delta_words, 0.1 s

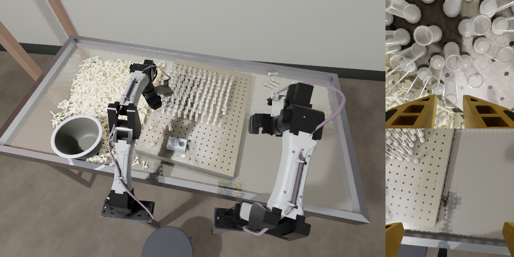R 278 607 353, 4 89 45, 100 -1 -8, 94. L -166 842 613, 13 99 5, 47 -2 -88, 23. Camera 958, 2 87 49, 100 -2 0

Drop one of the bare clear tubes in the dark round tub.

R right 0 L right 1 down 1 tipaway 0 close 1
